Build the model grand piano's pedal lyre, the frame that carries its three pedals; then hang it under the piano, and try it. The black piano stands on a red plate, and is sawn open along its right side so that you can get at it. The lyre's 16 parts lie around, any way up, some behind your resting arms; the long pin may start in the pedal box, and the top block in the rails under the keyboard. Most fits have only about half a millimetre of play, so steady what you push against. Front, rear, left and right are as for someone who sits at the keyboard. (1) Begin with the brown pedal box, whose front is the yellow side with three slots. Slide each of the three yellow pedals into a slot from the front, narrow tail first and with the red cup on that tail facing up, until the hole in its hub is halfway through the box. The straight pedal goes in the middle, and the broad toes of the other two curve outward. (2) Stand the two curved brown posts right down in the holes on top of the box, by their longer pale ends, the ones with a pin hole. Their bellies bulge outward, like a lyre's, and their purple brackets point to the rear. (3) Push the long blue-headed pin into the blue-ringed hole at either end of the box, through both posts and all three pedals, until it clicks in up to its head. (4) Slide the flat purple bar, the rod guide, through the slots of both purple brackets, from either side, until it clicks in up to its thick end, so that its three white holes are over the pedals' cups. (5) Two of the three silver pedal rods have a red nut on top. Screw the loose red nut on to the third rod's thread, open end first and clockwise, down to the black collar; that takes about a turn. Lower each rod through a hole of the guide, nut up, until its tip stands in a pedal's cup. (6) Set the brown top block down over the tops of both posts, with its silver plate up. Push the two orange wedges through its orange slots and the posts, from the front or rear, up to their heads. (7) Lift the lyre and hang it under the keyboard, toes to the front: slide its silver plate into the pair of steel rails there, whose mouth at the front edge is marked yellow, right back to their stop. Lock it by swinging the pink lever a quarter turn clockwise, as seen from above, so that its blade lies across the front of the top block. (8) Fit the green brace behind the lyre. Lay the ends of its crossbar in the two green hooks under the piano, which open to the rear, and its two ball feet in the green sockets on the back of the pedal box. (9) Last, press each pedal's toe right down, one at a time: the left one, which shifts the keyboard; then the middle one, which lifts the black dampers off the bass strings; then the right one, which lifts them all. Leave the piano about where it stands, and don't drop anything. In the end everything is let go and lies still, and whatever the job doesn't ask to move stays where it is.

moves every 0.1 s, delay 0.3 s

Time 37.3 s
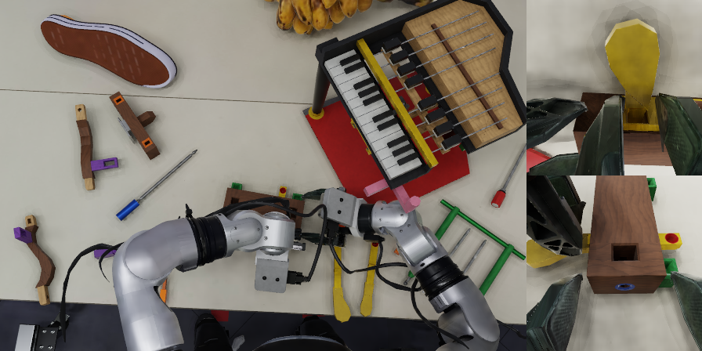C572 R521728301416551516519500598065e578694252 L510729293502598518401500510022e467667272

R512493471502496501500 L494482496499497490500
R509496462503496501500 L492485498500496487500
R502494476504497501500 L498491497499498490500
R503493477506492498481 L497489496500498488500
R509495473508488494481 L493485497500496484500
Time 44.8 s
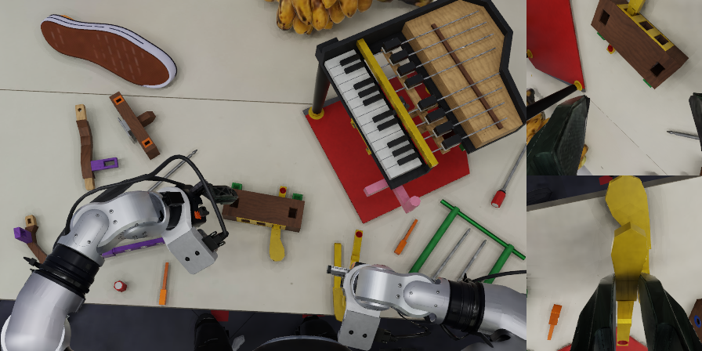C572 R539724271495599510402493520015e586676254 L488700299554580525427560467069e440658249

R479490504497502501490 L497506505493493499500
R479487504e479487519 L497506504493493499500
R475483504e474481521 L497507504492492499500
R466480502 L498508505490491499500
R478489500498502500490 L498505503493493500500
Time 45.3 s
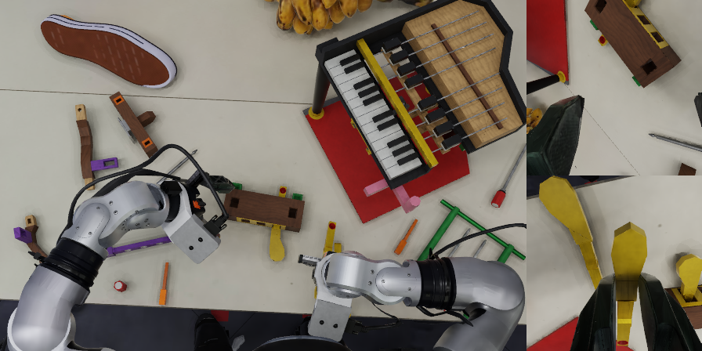C572 R528718274492599508403491522015e577674264 L487703301553582523433556452073e441659251

R476493500499502498490 L498505503492493500500
R470494499501501497490e462482513 L497506503491492500500
R460493497503500497490e451477513 L498507505490490499500
R469509497503502495490 L498507505490490499500
R474525495503502496490 L498508505489490499500
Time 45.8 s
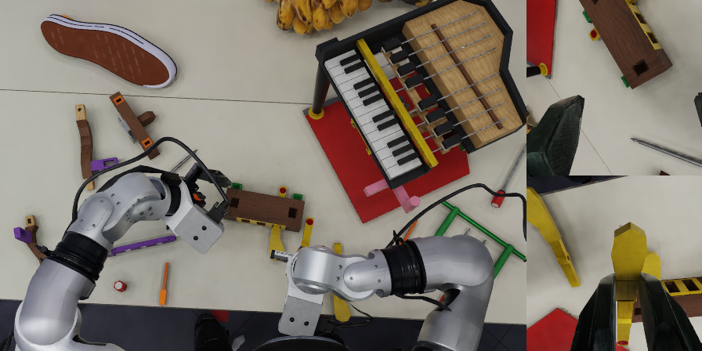C572 R514711273494599508402492519015e563669272 L486706302550585517440549437073e443660254

R477531498505502496490 L498508504489491500500
R484520504506502498490e474496499 L498505503493493500500
R488523504506502498490e478496498 L498505503493493500500
R491528503504502498490 L498506503492493500500
R490532499503501499490 L498506503491493500500
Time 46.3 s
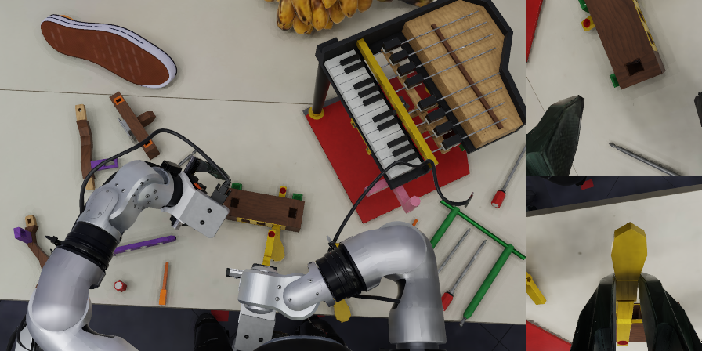C572 R503718269500599511401498517015e546667274 L486709304549586512449540423073e445662257

R492527503504501499490 L498505503492494500500
R493514505504500500490 L499502502495496500500
R496505512503501501490 L498505503492493500500
R498500517503501501490 L499509503488491500500
R498499514e501492501 L499507503490492500500
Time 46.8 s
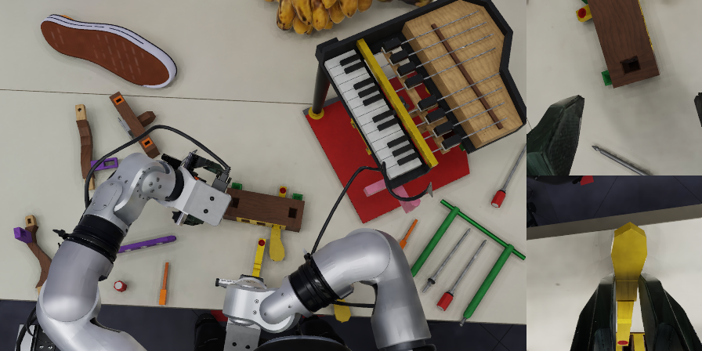C572 R500730268504599514401502517015e538669273 L485712305549587507457530415073e447663259

R497499508e499493500 L498506503490491500500
R498499504 L498506503490491500500
R498500503 L499508504490491500500
R497499503 L497507503490492500500
R497499503 L498507503491492500500
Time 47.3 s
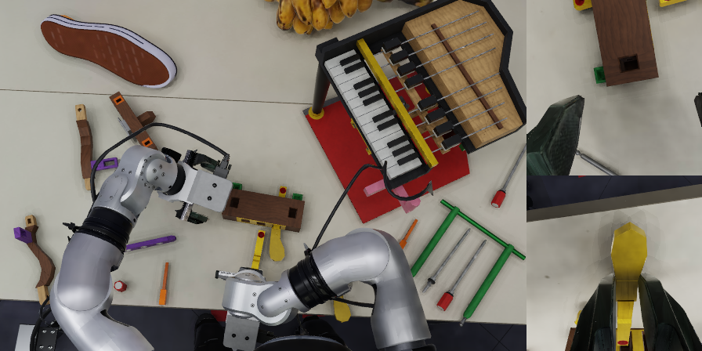C572 R500731271504599517402501518015e538669273 L485715306548587499468517407073e450665263

R498499503 L498506503491492500500
R498499502 L498505502492493501500
L498502502495496501500
L498499501
hold
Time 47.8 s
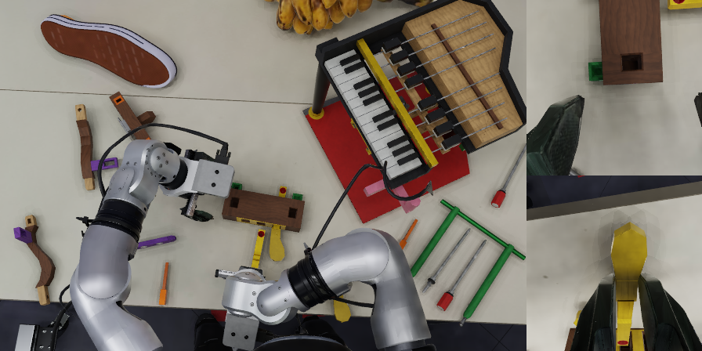C572 R499731272504598517402501518015e538669273 L486719307549587493479503402073e455668266

hold
hold
L504506500
L507511500
L508515499
L505511499
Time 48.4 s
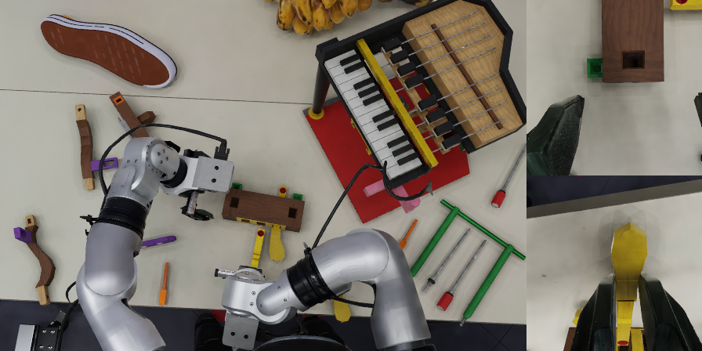C572 R499731272504598517402501518015e538668273 L485720308549587491482500402073e456669267

L504509500
L504508500
L503509500
L502509500
L503509500
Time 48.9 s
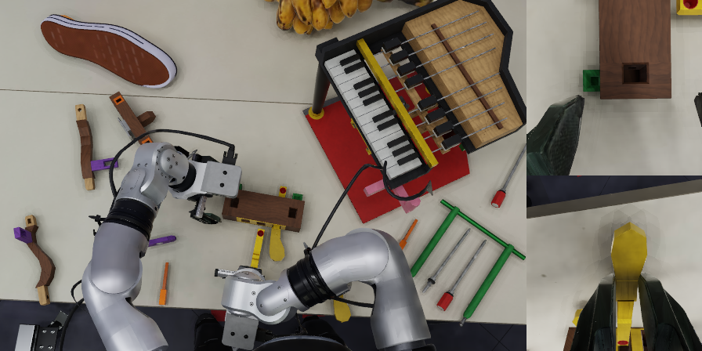C572 R499731272504598517402500518015e538668273 L489724307550586490482500402073e458671267

L502507500
L500505500
L499503500
L500502500501500501460
L500501500501500501460
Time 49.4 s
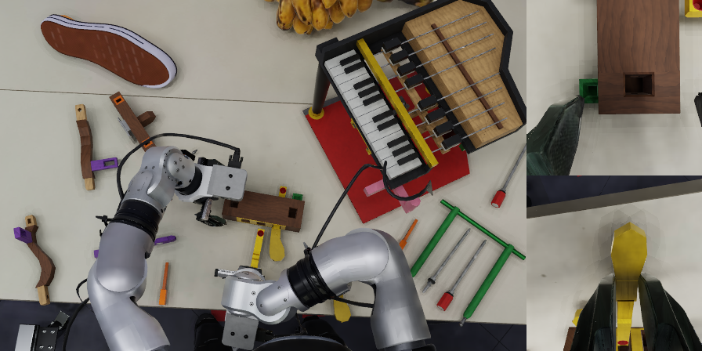C572 R499731272504598517402500518015e538668273 L490727307550586491482500402073e458673267

L500501499500501501460
L499501500500501501460
L499501500500501501460
L499501500500500501460
L499502500
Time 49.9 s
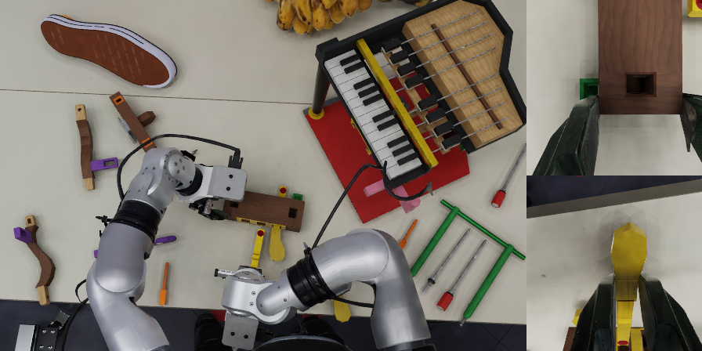C572 R499731272504598517402500518015e538668273 L490727307550586491482500402050e458673267

L499502499
L499502499
L499502499
L499502500
L499502500
L499502499
L499502499
L500502499
L499502500
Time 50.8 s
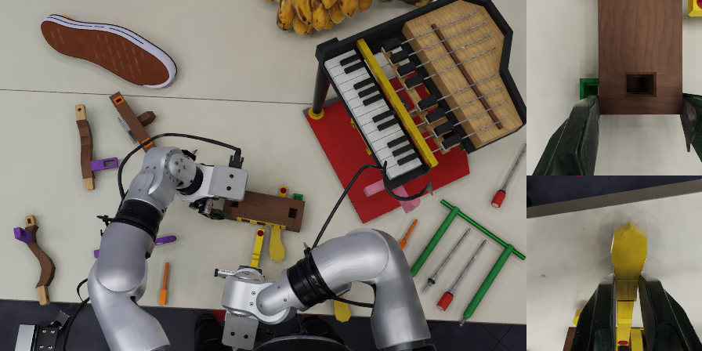C572 R499731272504598517402500518015e538668273 L490727307549586491482500402050e459673268

L499502500
L499502499
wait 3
R500500503499499500490
R500500507 L499502500
R501500511
R502500513
R504500518
R504500522
R505500525
